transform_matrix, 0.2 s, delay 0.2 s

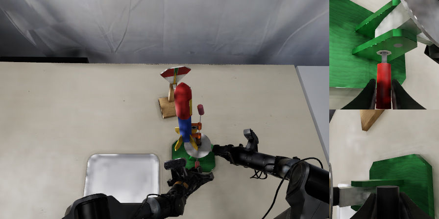R 295 -237 79, 44 73 -53, -2 -58 -81, 23. L 235 -160 50, 62 -50 -61, -3 -79 61, 15. Camera -4 -3 926, 48 -5 -88, -2 -100 4
right matrix: 0.900 -0.019 0.436 0.295 -0.365 -0.582 0.727 -0.237 0.240 -0.813 -0.531 0.079; gripper: 0.023
left matrix: 0.787 -0.026 0.616 0.235 0.362 -0.790 -0.496 -0.160 0.499 0.613 -0.612 0.050; gripper: 0.015

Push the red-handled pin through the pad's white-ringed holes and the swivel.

right gripper: 0.000
left matrix: 0.790 -0.030 0.612 0.245 0.356 -0.791 -0.498 -0.159 0.499 0.612 -0.614 0.050; gripper: 0.000
